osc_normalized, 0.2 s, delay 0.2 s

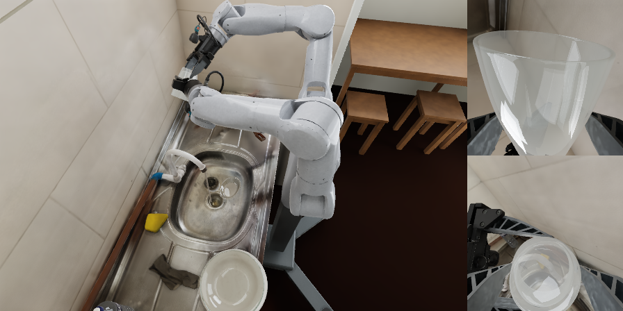R 466 -146 432, 45 76 -47, 63 -64 -44, 63. L 466 -132 421, 52 -79 -32, 80 32 50, 70. Camera 156 585 1024, 12 -57 -81, -98 -19 0

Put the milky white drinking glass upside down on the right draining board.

[0.000, 0.000, 0.000, 0.000, 0.000, 0.000, 0.47, 0.000, 0.000, 0.001, 0.000, 0.000, 0.000, -0.99]
